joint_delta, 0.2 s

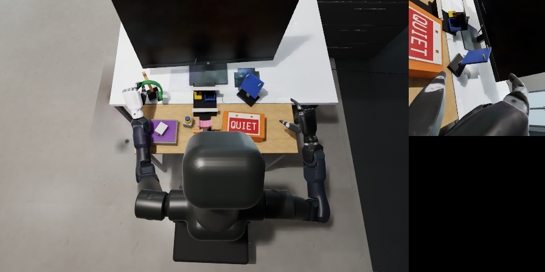R joints 4 -44 -15 -22 -14 -9 -3, 392 -327 247, 73 58 -38, 57 -20 79, 93, tips 18 66 175, 19 174 184, 0 92 117, -19 97 119, -36 103 117. L joints -26 22 9 21 59 -11 37, 563 330 206, 95 -29 -9, 18 33 93, 7, tips -2 102 160, -1 132 172, 10 97 113, 24 100 112, 41 104 109. Camera -16 19 1138, 31 1 -95, 0 -100 -1

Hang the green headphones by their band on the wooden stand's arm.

R500500500500500500500499t500500500i500501500 L499504499499502501502493i500500500
